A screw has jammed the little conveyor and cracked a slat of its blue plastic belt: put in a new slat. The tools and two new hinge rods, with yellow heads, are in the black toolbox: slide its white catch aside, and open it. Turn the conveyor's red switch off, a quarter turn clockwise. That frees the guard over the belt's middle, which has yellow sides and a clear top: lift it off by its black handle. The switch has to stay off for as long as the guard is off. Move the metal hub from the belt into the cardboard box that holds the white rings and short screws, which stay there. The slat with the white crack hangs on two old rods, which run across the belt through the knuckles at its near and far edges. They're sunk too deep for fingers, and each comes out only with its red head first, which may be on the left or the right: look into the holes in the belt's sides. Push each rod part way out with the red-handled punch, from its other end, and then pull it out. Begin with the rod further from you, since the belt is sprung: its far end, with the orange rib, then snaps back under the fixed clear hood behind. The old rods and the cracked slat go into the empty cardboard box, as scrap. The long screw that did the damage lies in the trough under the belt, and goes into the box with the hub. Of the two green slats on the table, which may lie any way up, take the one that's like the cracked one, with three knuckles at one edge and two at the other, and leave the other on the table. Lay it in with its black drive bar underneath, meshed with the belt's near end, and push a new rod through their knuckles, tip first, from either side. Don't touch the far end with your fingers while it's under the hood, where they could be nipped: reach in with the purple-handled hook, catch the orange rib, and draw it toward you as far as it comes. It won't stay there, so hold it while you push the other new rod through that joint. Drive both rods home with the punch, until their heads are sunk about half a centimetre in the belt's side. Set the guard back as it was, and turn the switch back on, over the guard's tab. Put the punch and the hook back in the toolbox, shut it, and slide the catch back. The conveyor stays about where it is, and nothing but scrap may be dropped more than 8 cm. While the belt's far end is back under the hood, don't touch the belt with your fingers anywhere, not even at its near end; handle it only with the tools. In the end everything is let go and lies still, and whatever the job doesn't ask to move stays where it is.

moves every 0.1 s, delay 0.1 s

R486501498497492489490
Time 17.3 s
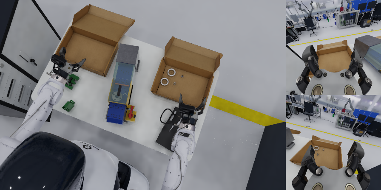C575 R565766323523490597595479475109e527773188 L419772381547494588588515454110e357774252

R472503497495485478490
R467505495493482473482
R466506495492481473488
R466505495491481472482
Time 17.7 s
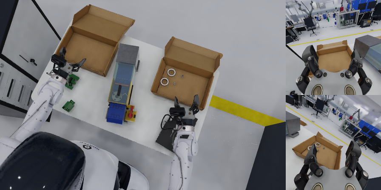C575 R554767322500493600587450496093e535767184 L419772381547494588588515454110e357774252

R466505495491482472488
R466504496491481472482
R466503496491481472488
R467501496492481473482
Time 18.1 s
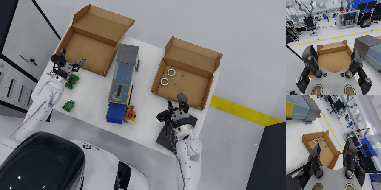C575 R541769320474512596558422525071e547758183 L419772381547494588588515454110e357774252

R466502496491481474488
R467502496491481474482
R467501496492481475488
R468503495493481477482
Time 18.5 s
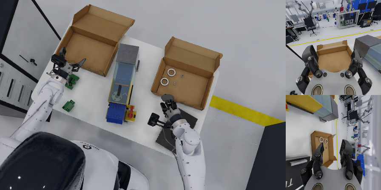C575 R527772318458537583516413547050e557749188 L419772381547494588588515454110e357774252

R469504495493481478488
R471506494493481479485
R472505494494481480491
R473509492495481480494
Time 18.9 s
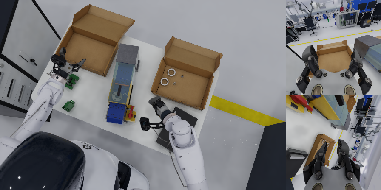C575 R515775314453560565475421556030e562744198 L419772381547494588588515454110e357774252

R472510492495480482500e509485531
R473513491495481483500e508484532
R476515491496481482500
R476517488496481483500
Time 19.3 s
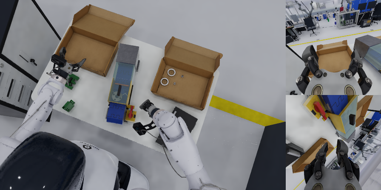C575 R505781310456577547442436550027e565739210 L419772381547494588588515454110e357774252

R476518488496481483500
R477519488496481482500
R476519488496481482500
R477519488496481481500e495472545
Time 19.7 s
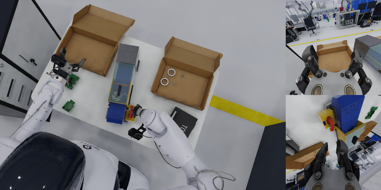C575 R497789305467589531416457534027e564734223 L419772381547494588588515454110e357774252

R477520488496480480500e493449556
R490511494499488487500
R500502499500496495500
R502500500
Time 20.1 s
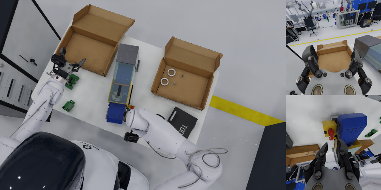C575 R490795301480595522404476517027e562723239 L419772381547494588588515454110e357774252

hold
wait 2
R498518505
R495537508500499499500
R493537504
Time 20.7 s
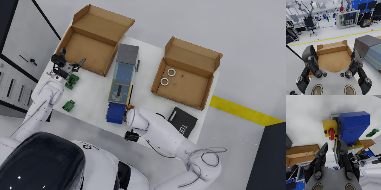C575 R490799303480595523404476517027e561724240 L419772381547494588588515454110e357774252

R493527502
R496512503500500500488e496500507
R497505499500500500488e499496504
R499500500501499500492
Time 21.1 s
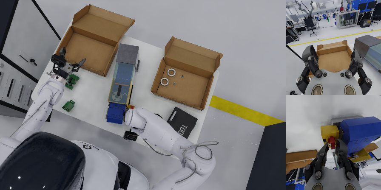C575 R488808304481596522404477517020e558728242 L419772381547494588588515454110e357774252

hold
hold
hold
hold
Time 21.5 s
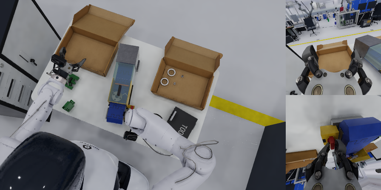C575 R488808304480595522404477516015e558727243 L419772381547494588588515454110e357774252

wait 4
R500500500497512503500
R500500500495523506500
R499501500494528507500
R500501500494527506500
R500501499493528506500
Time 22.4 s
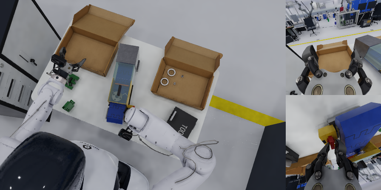C575 R488808304480595523416471546016e558727243 L419772381547494588588515454110e357774252

R500501499494527507500
R500501499494527507500
R499502499494527507500e499506498
R499502499494527507500e499496503
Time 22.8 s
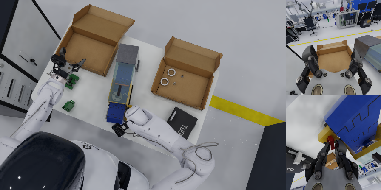C575 R488807304480595523443470577017e558730242 L419772381547494588588515454110e357774252

R499502499494526507500
R499502499494526507500
R499502499493527507500
R498501499493528507500
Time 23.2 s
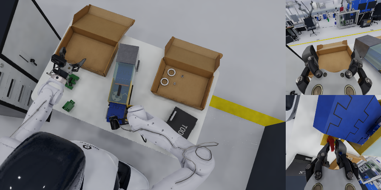C575 R488808304480595523481473594017e558731242 L419772381547494588588515454110e357774252

R498501499494528507500
R498501499494527507500
R497501499494527508500
R497501500496516505500
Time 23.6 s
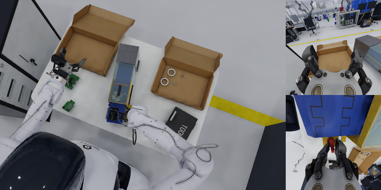C575 R488808305480595523523482596017e557733241 L419772381547494588588515454110e357774252

R498501500499504502500
R498501500
R498501500
R498501500
R498500500
R498501500
R498501500
R498500500
R498500500
R498501500
R498501500
R498500500
R498500500501494499508 L511501485495509507493
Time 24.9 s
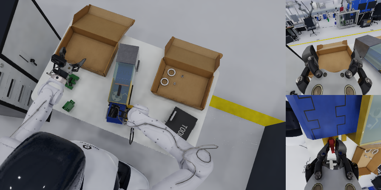C575 R487808305480595523531484594017e557734240 L419772381547494588588515454110e356774253

R498501500502487498508 L521503469490518515493
R502486496502491498506 L523499462490521518488
R506471494 L524499462490521518492
R513477493503512502500 L524499462489521518488
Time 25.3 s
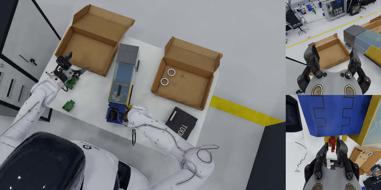C575 R488805303479595522520482596025e558733239 L427774369566517573570523432100e347768255

R519492493505523505500 L524498463489521518492
R522503487504527506500 L528497461490521517488
R521503487503527506500 L531499458490521517492
R520502487503527506500 L535502461490522517488
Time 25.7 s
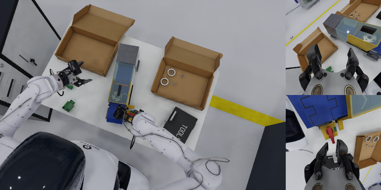C575 R495801300483592534551479583025e564732229 L438776353576547546540523411087e341761265

R521502488504527505500 L537502466490522517492
R521503487504526505500 L539505475490522517493
R520503487504526506500e503507470 L541506482490522517500
R520502488504527506506e502507472 L551511488489521517500
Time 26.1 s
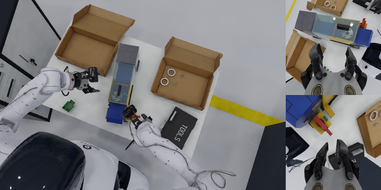C575 R504801297492589546581479555025e567732217 L452779339570570512505512401076e349757285

R520503487504527506506 L560515490489521517500
R520503487504527506505 L539509495494513510500e542478539
R520503487504527506500 L513501501499504504500e505477521
R520503487504527506500 L497502504
